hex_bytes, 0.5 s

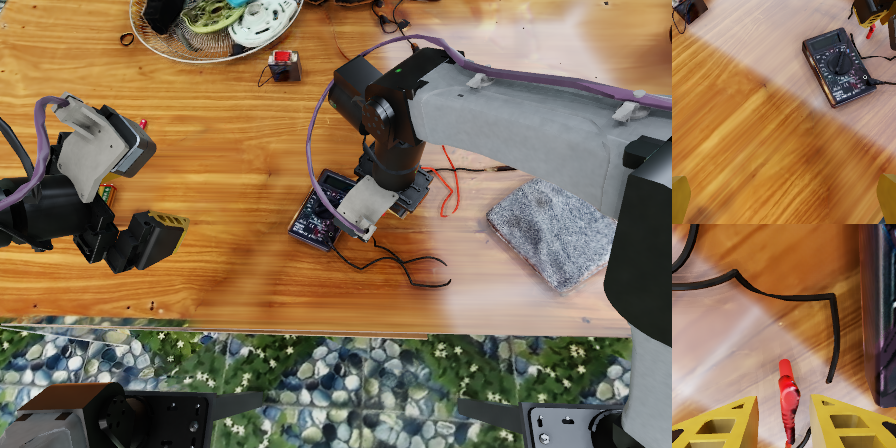R 55 534 253, -2 100 -1, -78 0 62, 21. L -222 377 195, 48 73 49, 67 5 -74, 93. Camera 572, -4 93 38, 100 4 0

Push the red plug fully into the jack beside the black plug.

8048038138027FE7FFC59800800800800800800000
